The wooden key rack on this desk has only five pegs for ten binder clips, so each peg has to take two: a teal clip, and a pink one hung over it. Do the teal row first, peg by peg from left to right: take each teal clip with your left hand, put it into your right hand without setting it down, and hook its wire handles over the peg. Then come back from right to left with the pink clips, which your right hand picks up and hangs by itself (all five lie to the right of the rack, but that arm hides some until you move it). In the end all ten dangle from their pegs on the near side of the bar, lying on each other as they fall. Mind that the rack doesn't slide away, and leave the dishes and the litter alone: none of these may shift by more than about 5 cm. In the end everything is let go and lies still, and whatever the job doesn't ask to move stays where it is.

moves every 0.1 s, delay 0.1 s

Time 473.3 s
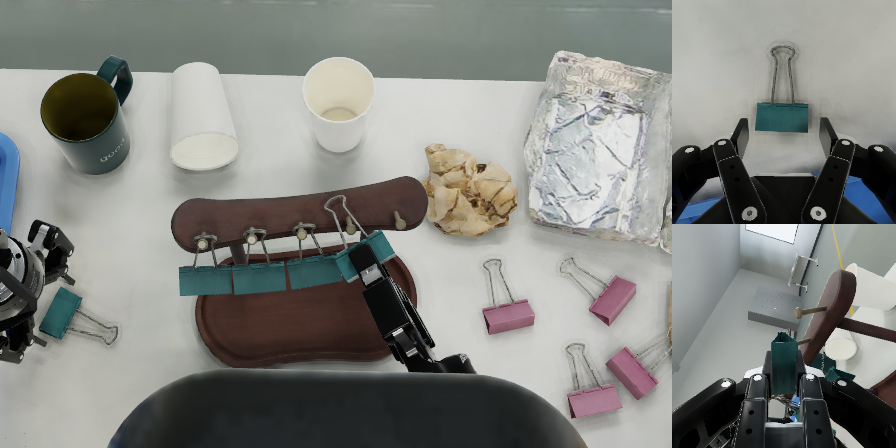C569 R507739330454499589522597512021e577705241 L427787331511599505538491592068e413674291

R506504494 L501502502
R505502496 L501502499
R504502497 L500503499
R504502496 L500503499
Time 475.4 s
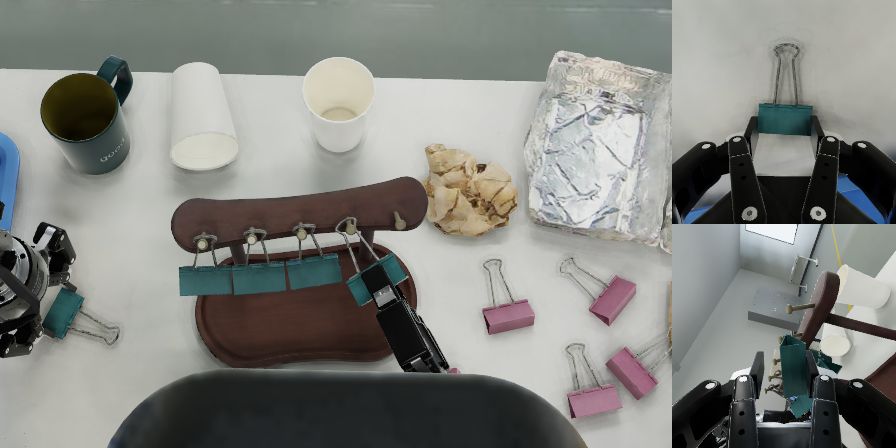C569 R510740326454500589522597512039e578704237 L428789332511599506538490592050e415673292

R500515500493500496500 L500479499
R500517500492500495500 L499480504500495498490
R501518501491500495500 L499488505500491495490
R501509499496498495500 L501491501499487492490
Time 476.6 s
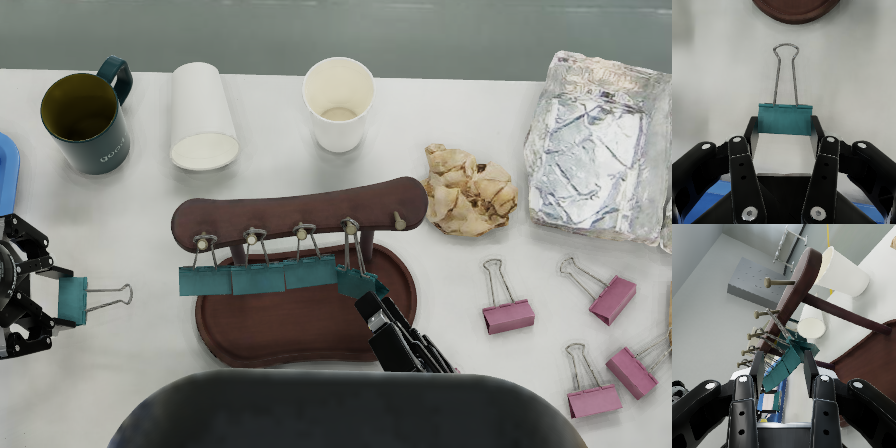C569 R509748321445512583540591514039e584702240 L435774330543589513485493599050e401666287

R496497496505495495500 L509490494497486487490
R496497496505495494500 L510490493498486487490
R495497496505495495500 L509490492497486487490
R494497497506495495500 L510490493497486487490
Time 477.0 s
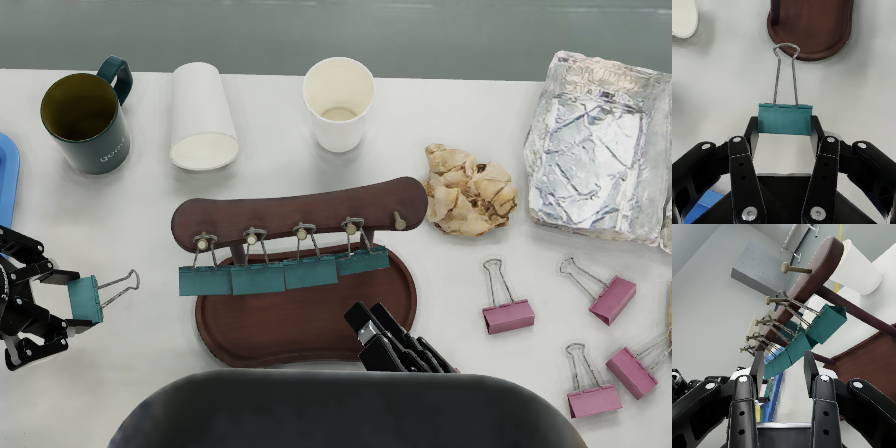C569 R507747319440510579545586523039e585701241 L439769328556580520465502594050e396666282

R493497496506494495500 L510490492497487487490
R493497497505495495500 L511490492497487486490
R493497497505495494500 L510490492496487486490
R491495496505495495500 L510490491496488487490e494501491
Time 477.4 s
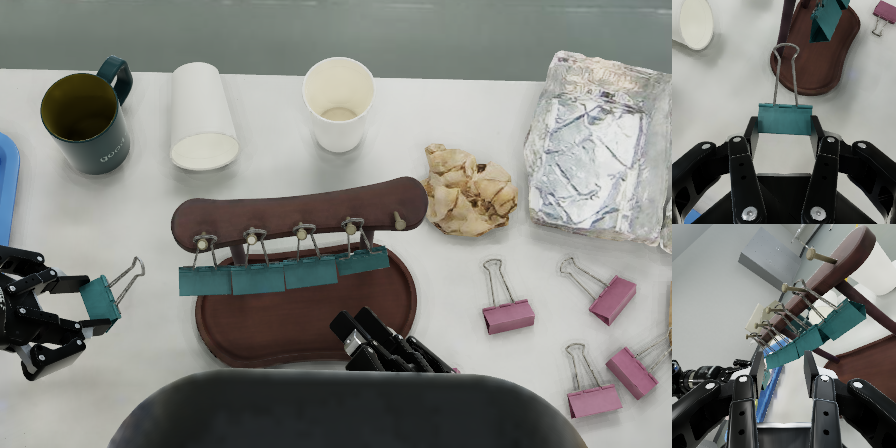C569 R503746317434510575549581533039e586701244 L444764326567569528449515585050e392667277

R492495497505495495500 L511490491496488486490e494502491
R490496497505495495500 L511489492496488486490
R490495498505495495500 L511490491495488486490
R489495497505495495500 L510490491495488486490
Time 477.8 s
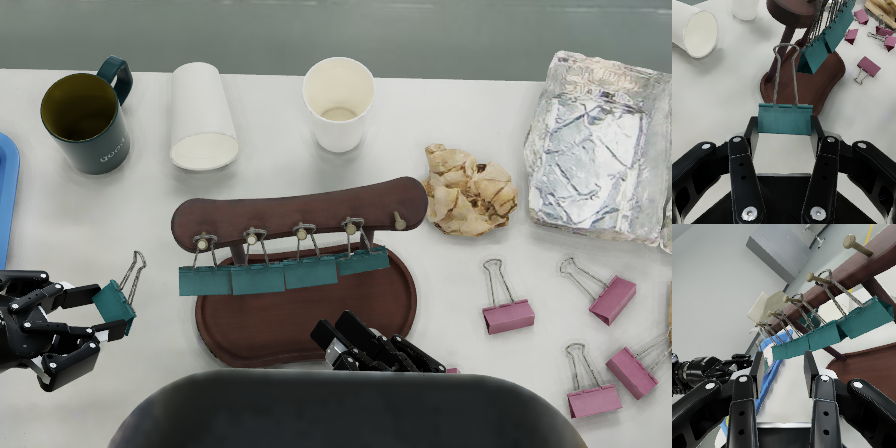C569 R498744315430510571552574542039e586700246 L449759323574556537439532573050e389668273

R489495497506494495500 L510490491495488486490
R489495497506494495500 L510491490495488486490
R489495498505495495500 L510491491495488486490
R489495498505495495500 L509491491495489485490
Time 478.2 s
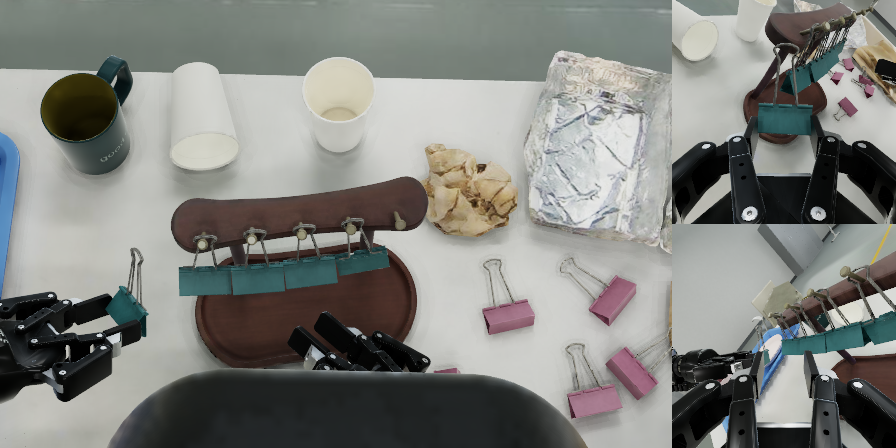C569 R493742314425510566554567551039e586699249 L453754321577543547436549559050e387671268

R489495498505495495500 L508491491495489485490
R488496498505495495500 L509492491494489486490
R488495498505495495500 L510491491493489485490
R487495498505494495500 L509491492493489485490e498512481
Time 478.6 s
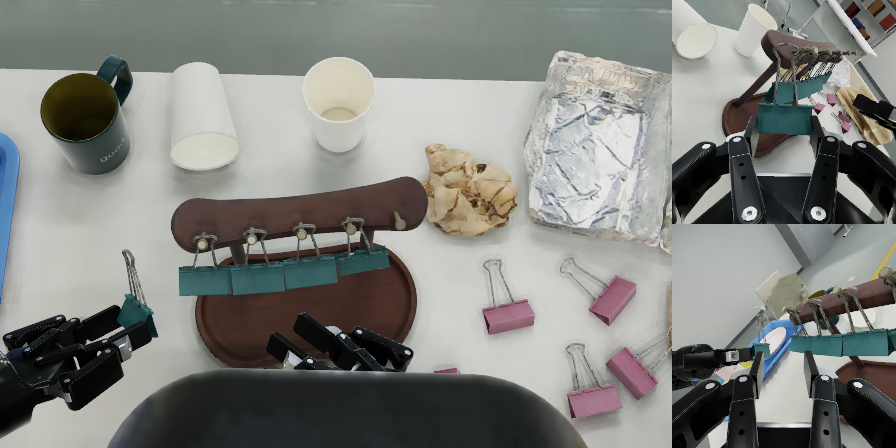C569 R489741313422512561555559559039e586699253 L456749318576531557440567544050e386675263

R487495498505494495500 L509492492494489486490e499513479
R487495498506495496500e497500505 L508495489492489486490
R487494498506495496500e496500505 L508494491492489485490
R488496499505495495500 L507492494493489485490
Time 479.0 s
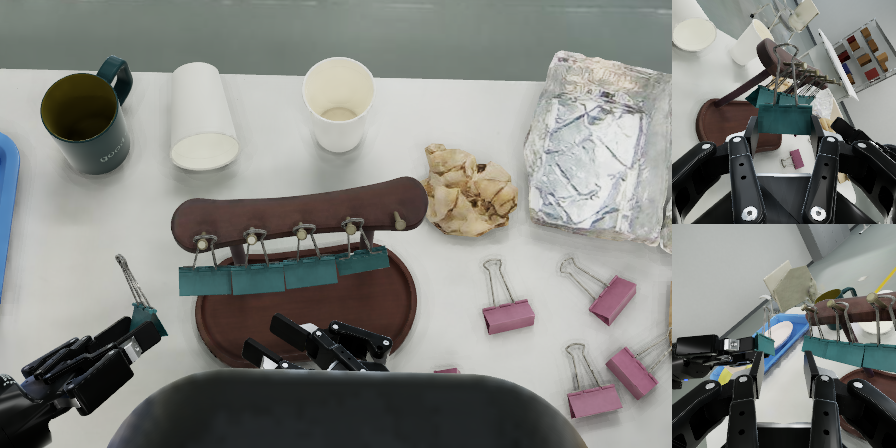C569 R483739312418514555554550568039e585698256 L459745316571522567449582527050e386679256

R487495499505495495500 L507493494493489486490
R487496499505495495500 L506494494493489486490e503513476
R488496498505494496500 L506494495492489485490e504514473
R489496499505494496500 L505499492490488486490
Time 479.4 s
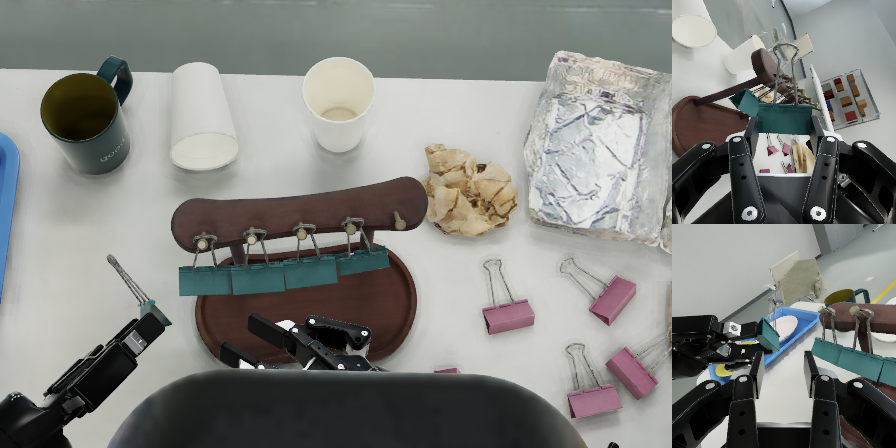C569 R478738311415517550552542575039e584697259 L461742315563515576464593511050e387683250

R489497500505495495500 L506498494491489486490
R489497500505495495500 L505496497492489486490
R489496500505494496500 L505496498492489486490e509512474
R490497501506494496500 L504496499491489486490e510513471
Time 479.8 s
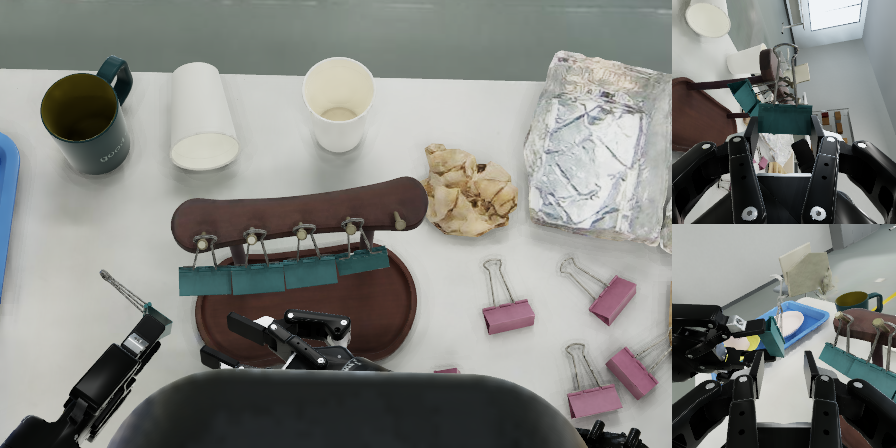C569 R474737311413520544549533581039e582696263 L462740315553514584482598495050e389687242

R490499500506495495500 L504501495489488486490
R491499500505495495500 L504500497490488487490
R491498501505494495500 L504499501491489487490
R492499502505494495500 L503499503490489487490e516512475
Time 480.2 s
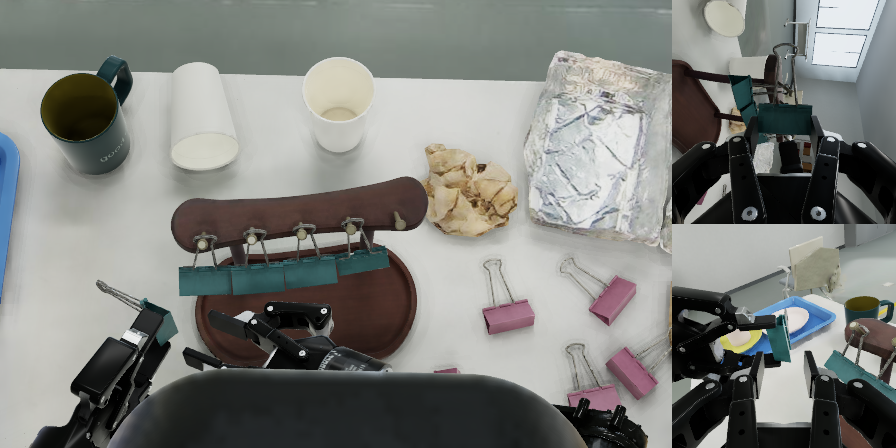C569 R470737311411524539544523587039e580695268 L463740315541518590503598479050e393691234

R493500502505495495500 L503500503490489488490e519512471
R489502504503497497500 L504503497493493492490
R487503506 L503502497498498497490
R487502504
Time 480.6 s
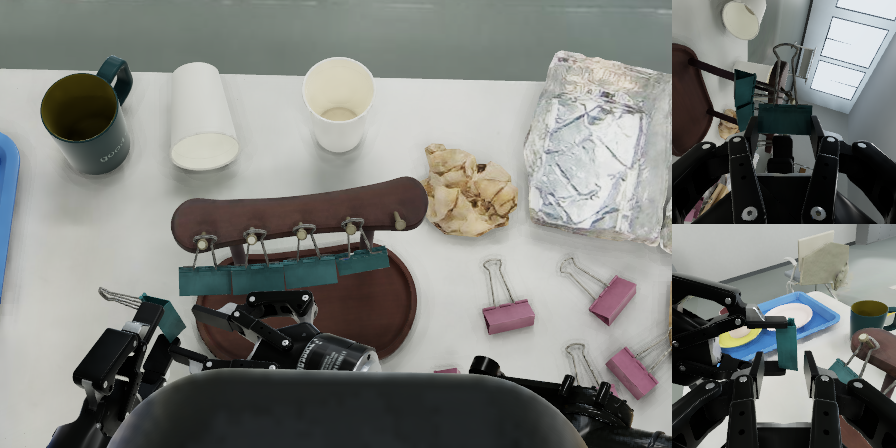C569 R466739312411527536541518589039e577694271 L463740316534523591515595471050e398695227

R490501503 Le509503485
R492501503 Le512504482
R493501503 L501503497
R493500503
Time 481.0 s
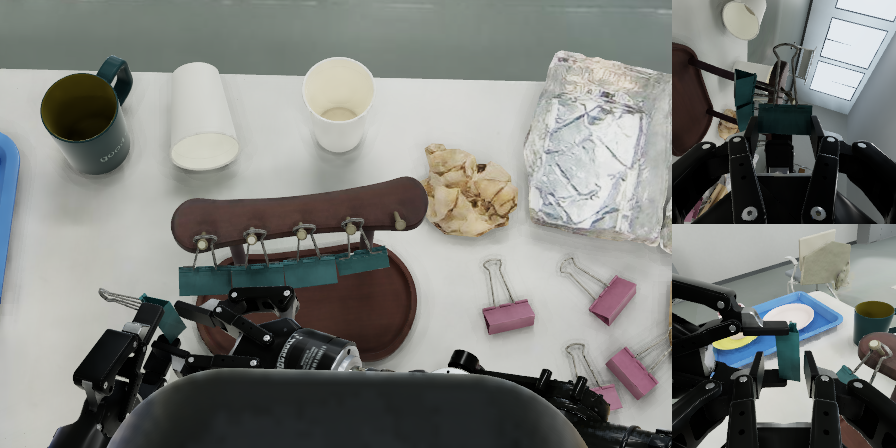C569 R463740313411527536541518589039e573694272 L464740315534523591516594470050e400695223

R493500503 L499498502
R493500503 Le510502486
R496500502 Le511503485
R498499501 L500502497
